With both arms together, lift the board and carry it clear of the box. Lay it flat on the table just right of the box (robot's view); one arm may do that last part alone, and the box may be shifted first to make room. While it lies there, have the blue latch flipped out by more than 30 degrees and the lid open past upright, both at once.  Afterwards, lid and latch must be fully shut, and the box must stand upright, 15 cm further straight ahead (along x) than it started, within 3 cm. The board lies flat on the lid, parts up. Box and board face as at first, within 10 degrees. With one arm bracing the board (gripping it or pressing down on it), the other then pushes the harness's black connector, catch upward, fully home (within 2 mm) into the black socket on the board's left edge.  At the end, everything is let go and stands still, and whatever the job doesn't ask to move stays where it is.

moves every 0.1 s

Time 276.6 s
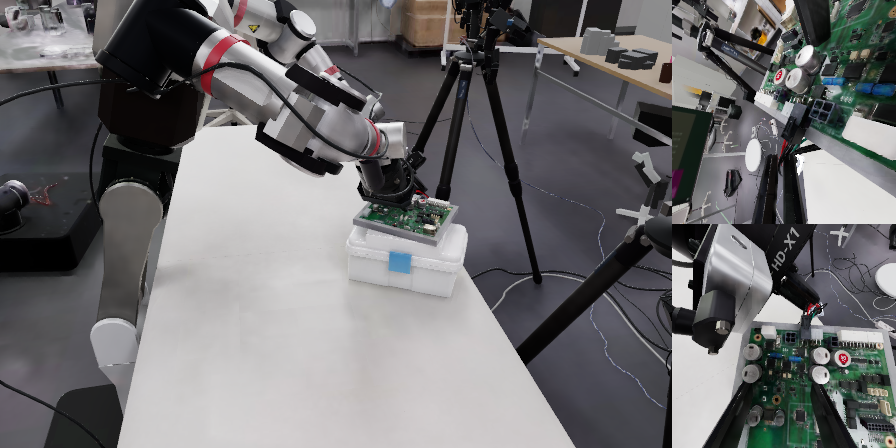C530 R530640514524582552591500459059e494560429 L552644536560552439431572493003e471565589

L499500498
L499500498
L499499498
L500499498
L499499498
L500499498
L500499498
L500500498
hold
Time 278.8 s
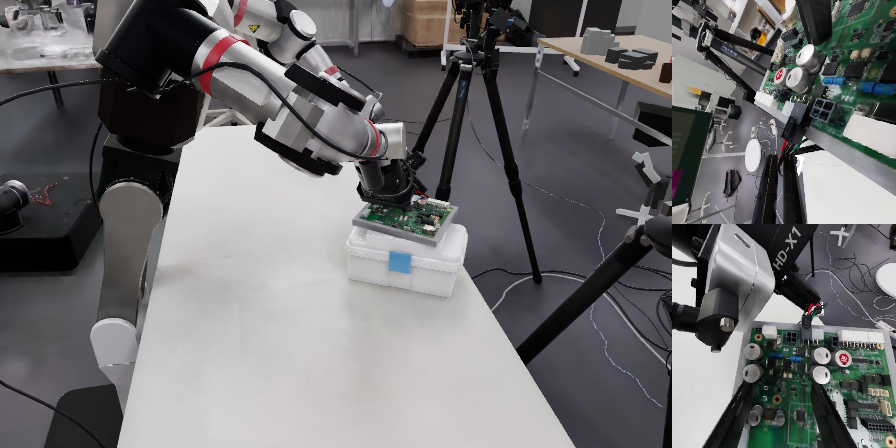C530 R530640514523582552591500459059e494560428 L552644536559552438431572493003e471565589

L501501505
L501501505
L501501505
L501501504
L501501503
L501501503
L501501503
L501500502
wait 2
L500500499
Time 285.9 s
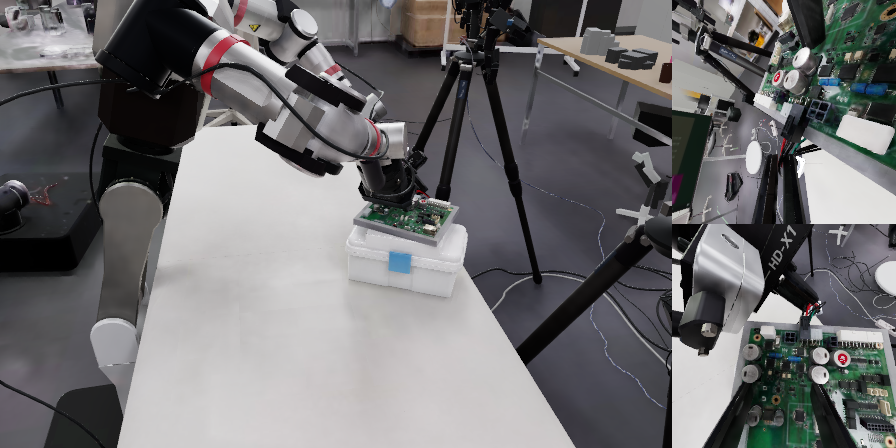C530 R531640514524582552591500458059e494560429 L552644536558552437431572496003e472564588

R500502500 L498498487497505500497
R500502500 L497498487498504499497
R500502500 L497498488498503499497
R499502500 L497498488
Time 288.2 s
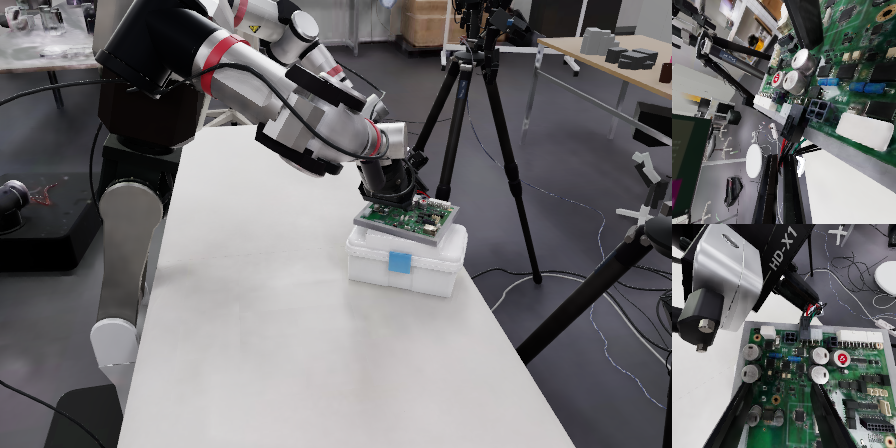C530 R531640514524582552591500458059e494560429 L552644536556551435431572497003e473565586

R498503499 L499499496
R498503499 L499499496
R498503499 L500500497500500500497
R498503499 L500500498
R498503499
R498503499 L500500499
R498503499 L501500500501499500497
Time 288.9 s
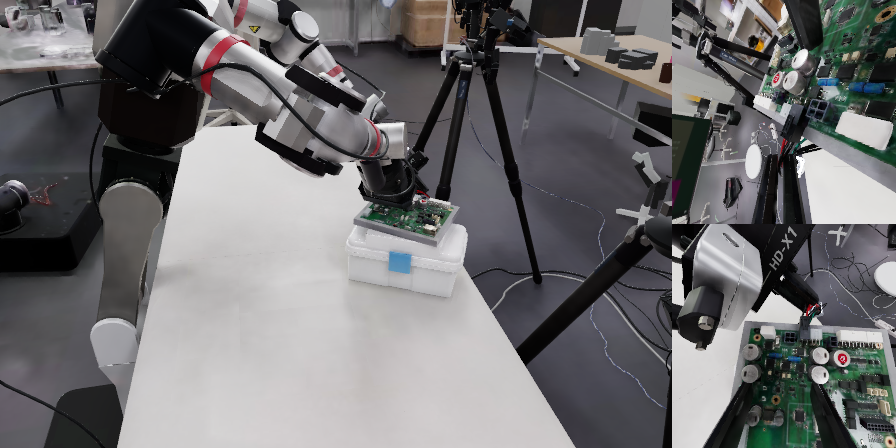C530 R531640514524582552591500458059e494560429 L552644536556551435431572497003e473565585

R498503499
R498503499
R498503499
R498503499
R498503499
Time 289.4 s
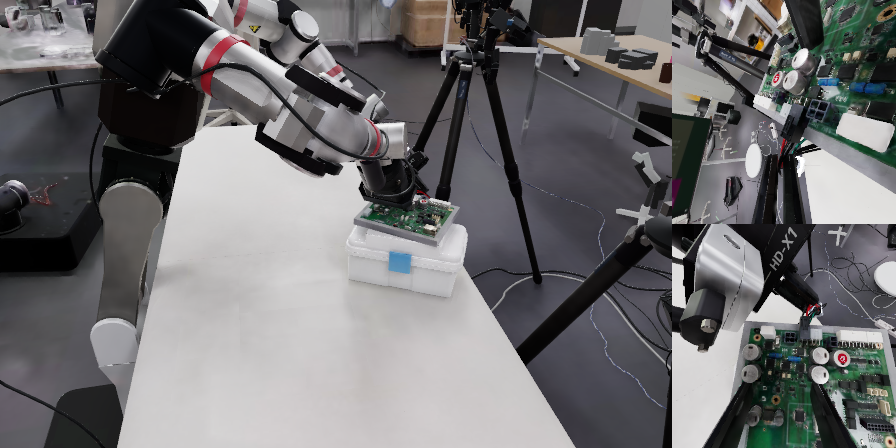C530 R531640514524582552591500458059e494560429 L552644536556552436431572497003e473565586

R498503499
R498503499
R498503499
R498503499
R498503499
R498503499
R498503499
R498503499
R498503499
R498503499 L500500499
R498503499 L499500498
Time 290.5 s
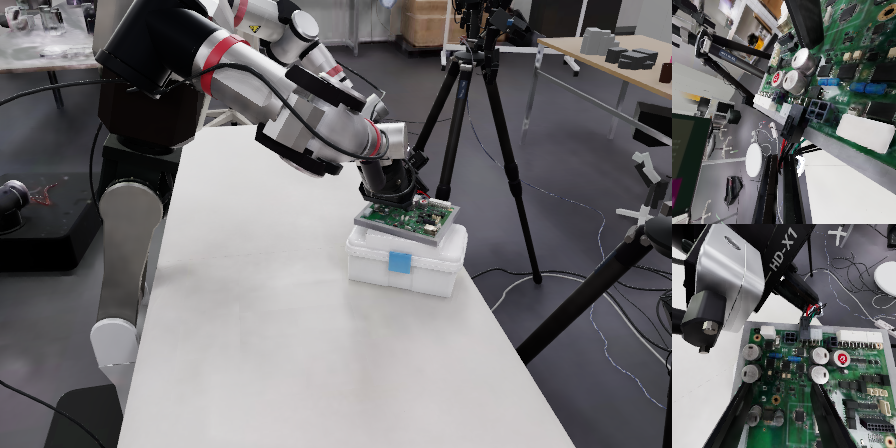C530 R531640514524582552590500457059e494560429 L553644536557552436431572497003e473564586

R498503499 L499499498499501500497
R498503499 L499499497
R498503499 L499499497500501500514
R498503499 L499499497
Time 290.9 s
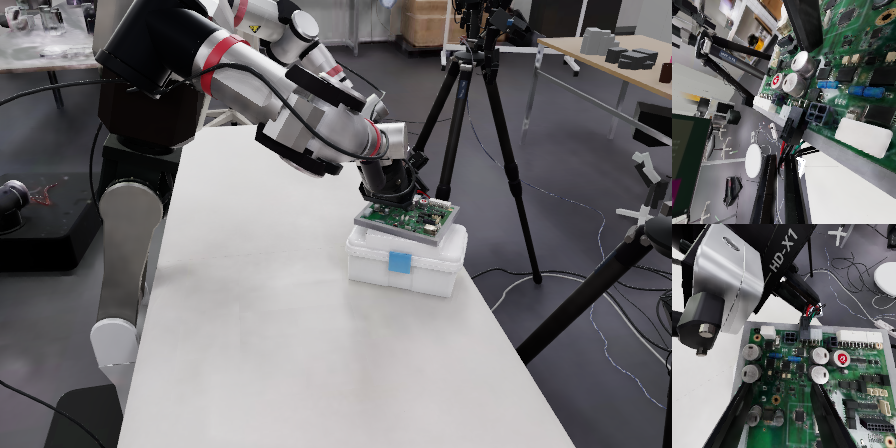C530 R531640514524582552591500458059e494560429 L552644534556551435431572497010e473564586

R498503499 L499500498
R498503499 L501502506501500500492
R498503499 L501501504501500500491
R498503499 L500501502500500500495
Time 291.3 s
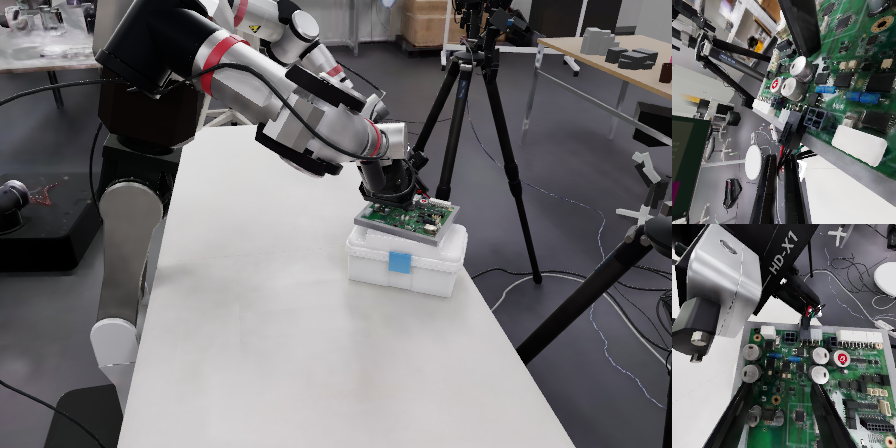C530 R531640514524582552591500458059e494560429 L552644535556551435431572498006e473564585

R498503498
R498503498
R498503498
R498502498
R498502498
R498502499
R498502499
R498502499
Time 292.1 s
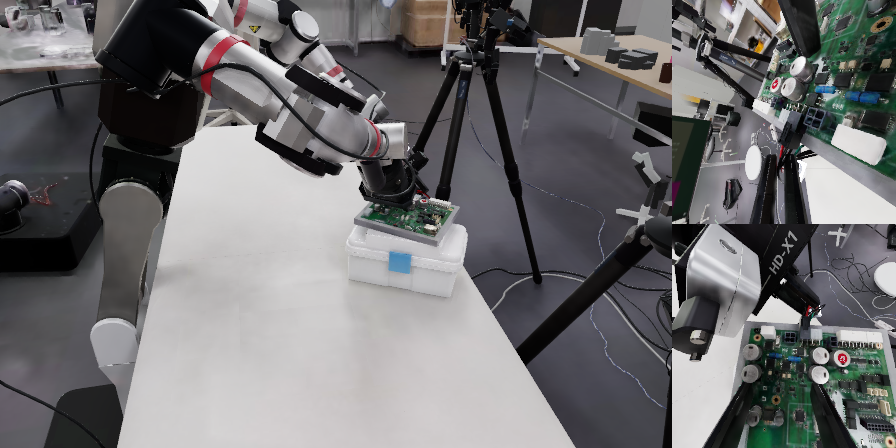C530 R531640514524582552591500458059e494560429 L552644535556551434431572498005e473565585

R498502499 L500500500500500500505
R498502499 L500500500500500500505
R498502499
R498502499
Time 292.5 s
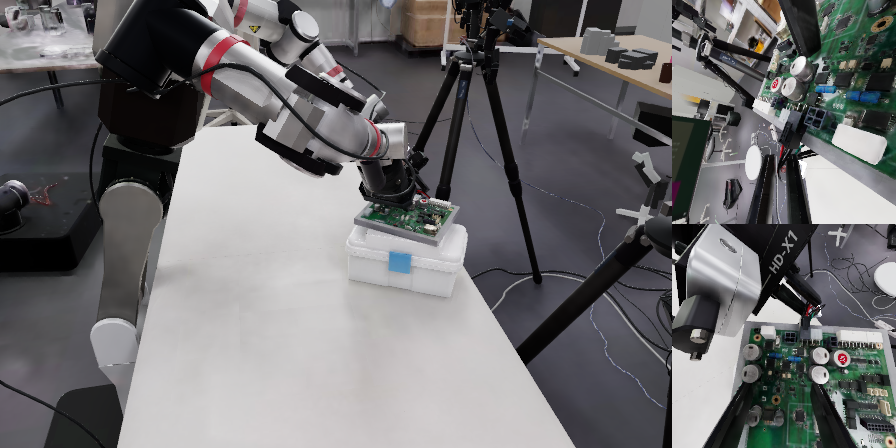C530 R531640514524582552591500458059e494560429 L552644535556551434431572498009e473565585

R498502499
R498502499
R498502499
R498502499
R498502499
R498502499
R498502499
R498502499
R498502499
R498502499
R498502499
R498502499
R498502499
R498502499
R498502499
R498502498
R498502498 L500499501
R498502497 L500499502500500500508
R499502497 L500499503501499500508
R499502497 L500499502501500500508
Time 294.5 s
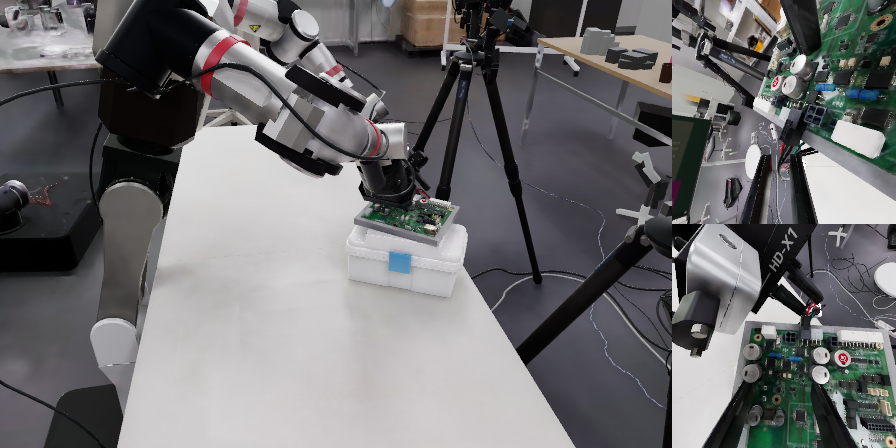C530 R531640514524582552591500458059e494560429 L552644535556552435431572498017e473564586

R499502497 L499499502500500500505
R499502497
R499502497
R499502497
